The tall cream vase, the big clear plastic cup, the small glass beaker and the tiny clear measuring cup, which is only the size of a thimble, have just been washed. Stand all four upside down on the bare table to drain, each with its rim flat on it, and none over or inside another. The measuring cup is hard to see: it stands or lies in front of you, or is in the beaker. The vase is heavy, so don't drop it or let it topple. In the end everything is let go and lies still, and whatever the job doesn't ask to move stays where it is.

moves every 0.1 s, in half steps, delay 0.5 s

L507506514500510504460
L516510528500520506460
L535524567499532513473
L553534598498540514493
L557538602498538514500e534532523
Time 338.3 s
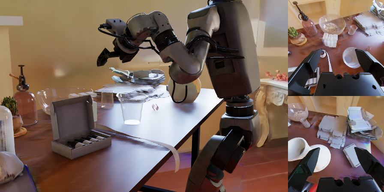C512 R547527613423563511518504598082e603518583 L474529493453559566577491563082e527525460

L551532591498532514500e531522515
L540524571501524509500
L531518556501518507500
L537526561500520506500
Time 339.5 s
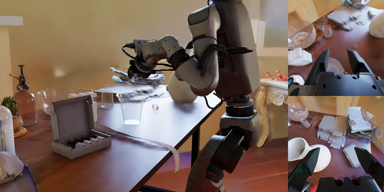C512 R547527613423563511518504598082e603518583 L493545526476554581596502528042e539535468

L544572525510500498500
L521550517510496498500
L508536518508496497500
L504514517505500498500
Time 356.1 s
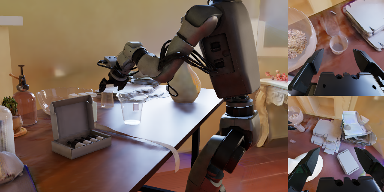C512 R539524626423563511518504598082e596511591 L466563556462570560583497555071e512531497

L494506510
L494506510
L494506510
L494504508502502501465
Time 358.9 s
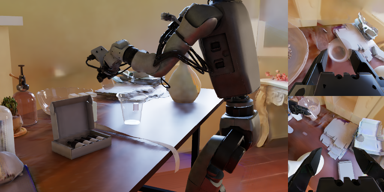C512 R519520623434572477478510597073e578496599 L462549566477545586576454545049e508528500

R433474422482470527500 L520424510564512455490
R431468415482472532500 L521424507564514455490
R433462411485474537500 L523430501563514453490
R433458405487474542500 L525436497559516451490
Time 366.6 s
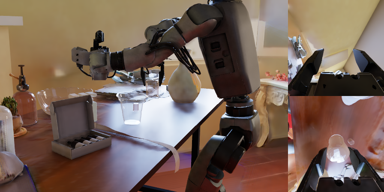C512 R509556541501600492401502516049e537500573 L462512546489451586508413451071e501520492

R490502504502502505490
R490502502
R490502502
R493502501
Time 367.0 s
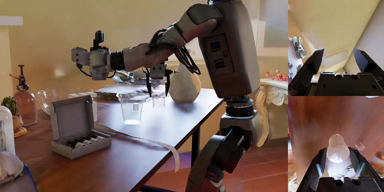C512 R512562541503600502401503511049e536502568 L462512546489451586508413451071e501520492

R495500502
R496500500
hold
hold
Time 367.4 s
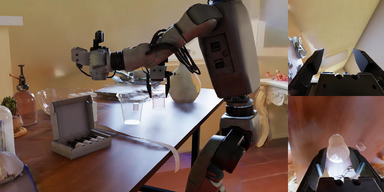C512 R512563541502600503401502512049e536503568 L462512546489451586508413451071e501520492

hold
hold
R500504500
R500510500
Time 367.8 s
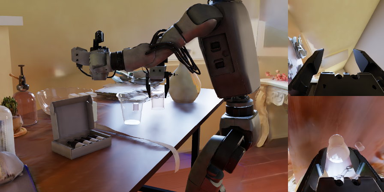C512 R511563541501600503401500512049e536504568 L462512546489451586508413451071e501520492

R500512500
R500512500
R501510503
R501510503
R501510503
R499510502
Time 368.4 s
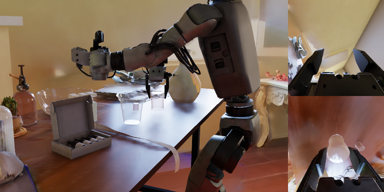C512 R511564541501600503401500513049e536504568 L462512546489451586508413451071e501520492

R500510500
R502510501
R502510501
R501510503
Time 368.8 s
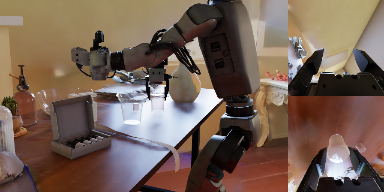C512 R511565541501600503401500513049e536505567 L462512546489451586508413451071e501520492

R500500500
R500500500
R502498501
hold
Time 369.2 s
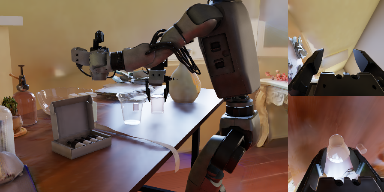C512 R511566541500600503401500513049e537506567 L462512546489451586508413451071e501520492

hold
R502500501500500500525
R502500501500500500525
R502500501500500500517
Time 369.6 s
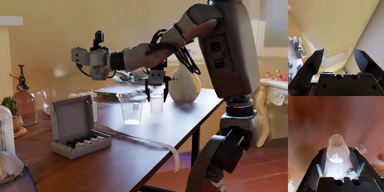C512 R510567541500600503401500513049e537506567 L462512546489451586508413451071e501520492

hold
hold
hold
hold
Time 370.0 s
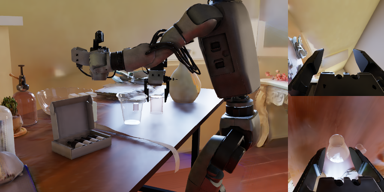C512 R510567541500600503401500512062e537506567 L462512546489451586508413451071e501520492

R500490500
R500478500
R500458500
R501442498
R502430496
R504426495
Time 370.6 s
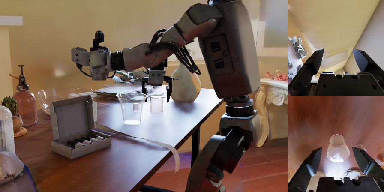C512 R510566541500600503401500512072e537505567 L462512546489451586508413451071e501520492

R504436495
R504450495
R504472495
R502488496
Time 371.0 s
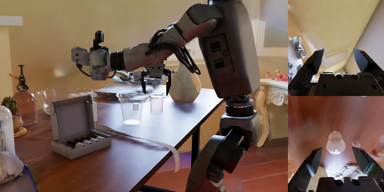C512 R509559542498600504401498512072e535501568 L462512546489451586508413451071e501520492

R501496498
hold
hold
hold
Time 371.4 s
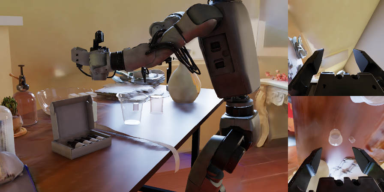C512 R510549541499600503401498512072e534494569 L462512546489451586508413451071e501520492

hold
hold
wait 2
L505502493493500506510
L508502486484500513510
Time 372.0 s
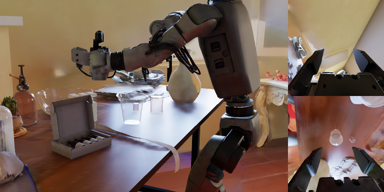C512 R510548541499600503401499512072e534494569 L462512546489451586508413451071e501520492

L522508457469502528506
L534510434460502540500
L549522412456504549500
L561526406456506553500
L565534401459504557500
L564540403460502559500
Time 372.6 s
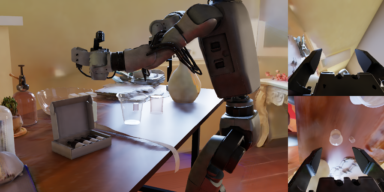C512 R510548541499600503401499512072e534493569 L462514544490456590512410458080e502521489

L561546406466500562500
L556548406468498567500
L553554414472494568500e596494436
L549558419475492572500e598496452
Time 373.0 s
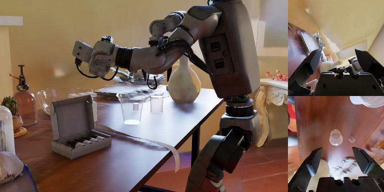C512 R510548541499600503401499512072e534493569 L470520527499482598535408483081e508522474

L544560432478490569500
L538562440479488567500
L533566451479486561500
L532570455479484556500
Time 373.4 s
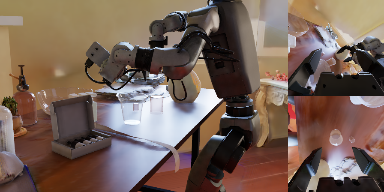C512 R510548541499600503401499512072e534493569 L481532509502505600563422503081e523522459

L527570466479482550500e560518516
L525572471479480545500e551514519
L519564486482482538500
L517558496486482533500
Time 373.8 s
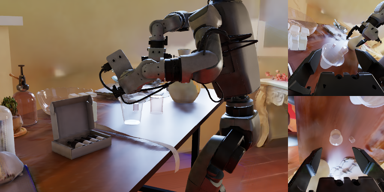C512 R510548541499600503401499512072e534493569 L489543498492515598586452515081e539523455

L509544504489486521500
L507536509492490514500
L504522506494496504500e504498500
L507516499e503492493
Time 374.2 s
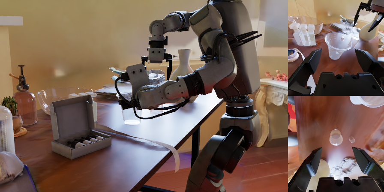C512 R510548541499600503401499512072e534493569 L493556494475519595595484528081e549528459

L507510494
L506506492
L506506490
L506504490
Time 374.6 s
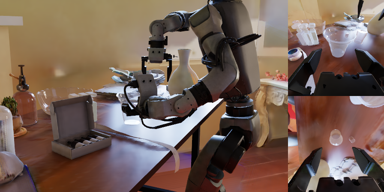C512 R510548541499600503401499512072e534493569 L493561496467519592594496534081e551531463

L505504493
L502502496
hold
hold
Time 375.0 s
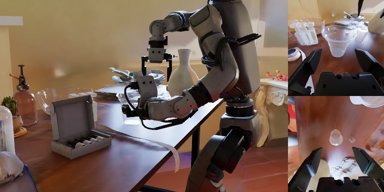C512 R510548541499600503401499512072e534493569 L493561496468520593594496534081e551531462

L500502506
L496502514
L492506529
L488510540
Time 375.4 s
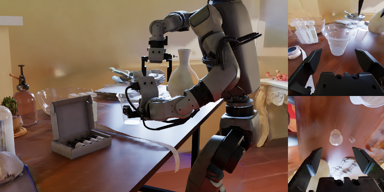C512 R510548541499600503401499512072e534493569 L494562495467521592594496535081e552531462

L485510546
L489510541
L492510536
L494508530
L494506526
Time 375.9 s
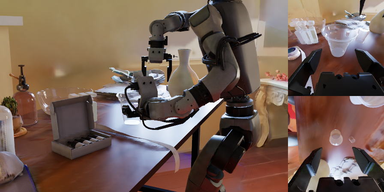C512 R510548541499600503401499512072e534493569 L492562498466521592593496535081e551531463

L495506522
L496504520
L498504516
L498504516
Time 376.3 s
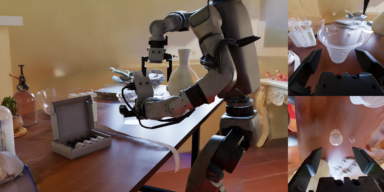C512 R510548541499600503401499512072e534493569 L490564504466521592593496535081e550533465

L497502518
L498504516
L499502513500500500464
L501500509500500500464
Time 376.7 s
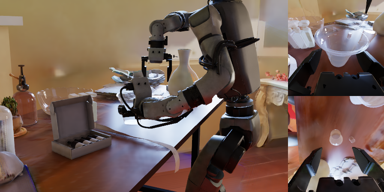C512 R510548541499600503401499512072e534493569 L489564507466521592593495535081e549534466

L501500507500502500477
L502500505499502502477
L502500505500502500477
hold
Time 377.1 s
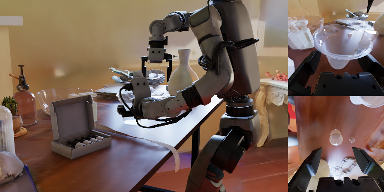C512 R510548541499600503401499512072e534493569 L488565508466521592593495535075e549534466

hold
hold
hold
hold
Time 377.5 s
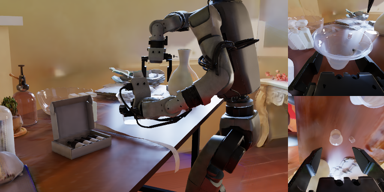C512 R510548541499600503401499512072e534493569 L488565509466522592593496536069e549534466

R498496504501504509510 L500494500
R496492509502506516510 L500486500
R495484513502506522506 L497476501505500498490
R491480516501504524500 L493468501513500495490
R487478516500502526500 L483456504520500489490
R488478514499502523500 L479450509523500486490
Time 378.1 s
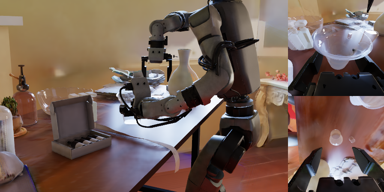C512 R510548541499600503401499512074e534493569 L489565509467522592594495535069e549534466

R482466516498500532500 L464424520534500480490
R476454520496498540500 L452404528546502474490
R474442520494492545500 L438386535555506467490
R476438512492486546500 L433380537561508463490
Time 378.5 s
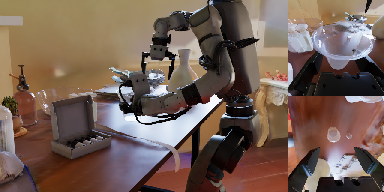C512 R510545544489599504402488516081e535493572 L488561510467519593593492535069e549534466

R468436504487482551500 L433384535564510460490
R462434497485478552500 L438392530564512460490
R458436487480474552500e549488549 L444406524561516458490
R452432480480470554500e554490546 L448412520561518458490
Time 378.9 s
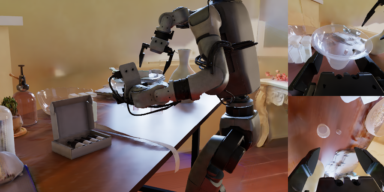C512 R505538549469595504407469517081e538490577 L482548515470503595592473529069e543534465

R456440471475466550500 L457424515559520457490e443498548
R454442464473464549500 L463432511561522458490e451498549
R450440460470464550500 L472446504559526457490
R449438457470464550500 L478454500557528457490
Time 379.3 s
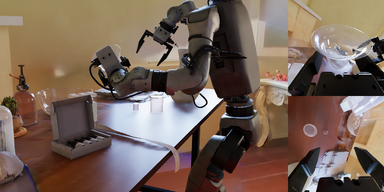C512 R500527551443582494418444512081e545487585 L471528523474473593584446508069e530534470

R448440454468464550500 L489464495555528456490
R449442455469466548500 L497472492553528457490
R455454457474474537500 L503480488546526463490
R462464462481482529500 L504484486542524468490
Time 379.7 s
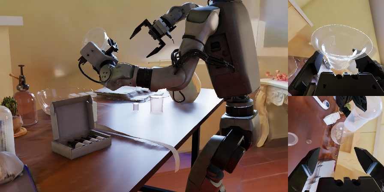C512 R492517547426561472435425510081e553488592 L464515527475448582568430477069e520534477

R470476472489492517500 L505486489532520474490
R477486482494496508500 L501488492526516480490
R488494493 L500488496515508491490e498502521
R495494496 L499490497510504498490e497502518
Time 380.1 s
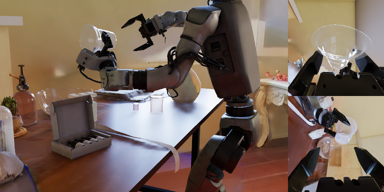C512 R482509540421533448454413515081e555494593 L463510527471433568542427446069e518534482

R499496497 L498492499
R499496497 L498494499
R499496497 L498490499
R502494496 L498490499
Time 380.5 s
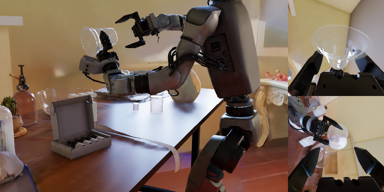C512 R477506535422522442460410518081e551497590 L464509525465427559523433430069e518535485

R502496496 L500492500
R501496498 L499496497
R501496498 L500496500
hold
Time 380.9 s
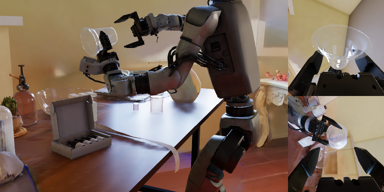C512 R477506535422522442461410518081e551497590 L464509525465426558523433429069e518535486

hold
hold
hold
hold
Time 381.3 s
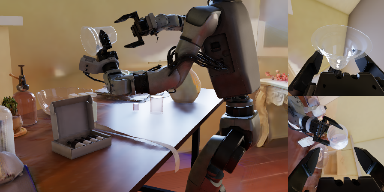C512 R477506535422522442461410518081e551497590 L463508525466426558523434429069e518535486

hold
R491498496
R483496493
R470502488
R465508485
R469512485
R474514489
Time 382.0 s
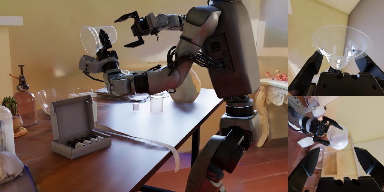C512 R477505534422521441461410518081e551497590 L463508525466425557523434428069e518535487

R480512492
R482510490
R485510494
R487508495
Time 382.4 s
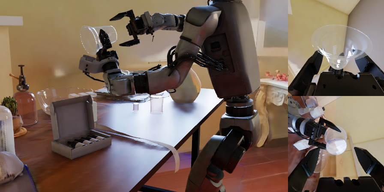C512 R472505531422520441462409519081e547497587 L463508525466425557523434428069e518535487

R487508495
R488508493
R488508493
R493506497503500499464
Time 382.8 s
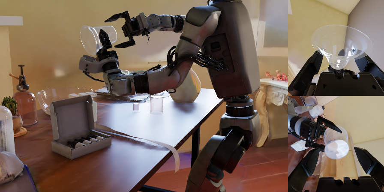C512 R469506529422521441462409519081e544498584 L463508525466425557523434428069e518535487

R496506500503500499464
R500506500503500499477
R499502502500502500485
R499502502500502500485
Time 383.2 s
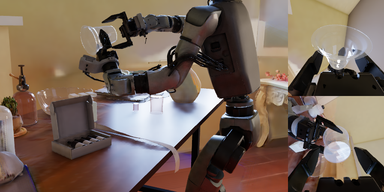C512 R467506528422521441462410519081e542498582 L463508525466425557523434428069e518535487

R499502502500500500485
hold
hold
hold
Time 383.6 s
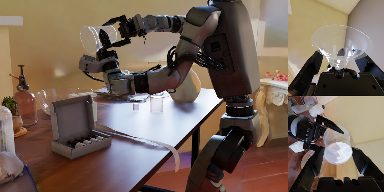C512 R466507527422521441461410518062e542498581 L463507525466425557524434428069e518535487

hold
L500502500498500499514
L500502500498500499514
L500502500500500500511
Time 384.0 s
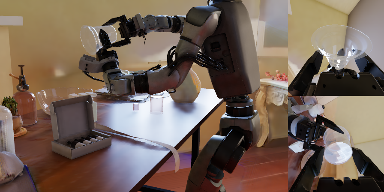C512 R466507527422521441462409518062e542498581 L463507525466425557524435428069e518535487

hold
hold
hold
hold
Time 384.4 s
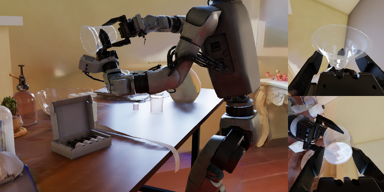C512 R466507527422521441462409518062e542498581 L464508526466426558523434429080e518535487

L505512489
L510524480
R501496503501502498490 L520544467
R504492506500504496490 L526556459
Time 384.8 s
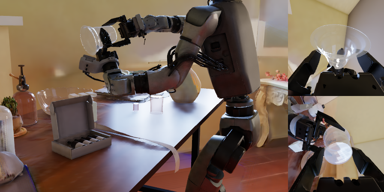C512 R466507527422521441462409518062e542498581 L464508525466425557524434428081e518535486

R521476528502506479490 L522530446
R538458544504506465490 L518498440
R559478535513502449490 L510470450
R572510510519496439490 L503456462
R576550488529494434490 L500466478
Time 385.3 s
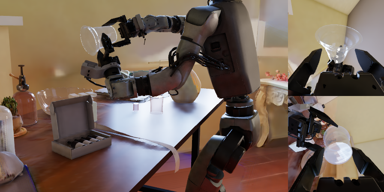C512 R466507528422522442461409518062e542497582 L466512521466425557524435428081e519535483

R573572481533494436490 L500478485
R571596469538494436490 L499488491
R568608466540494436490 L500494494
R564616462542494440490e452504428 L500494494
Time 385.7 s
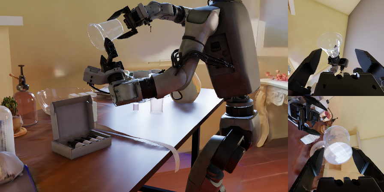C512 R474503535429546447440420511062e544488585 L468513513466426558523434429081e521535478

R558620464544496442490e451516415 L500496494
R550616462543498449490 L500496494
R538608470542500457490 L500498496
R529596477534500464490 L500498496
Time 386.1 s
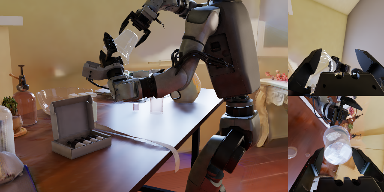C512 R485514529451574455418442494062e541482581 L468510511466426557523434428081e521535477

R520584482529500471490
R511568489524502480490
R508560492519502486490
R502548501511504494490
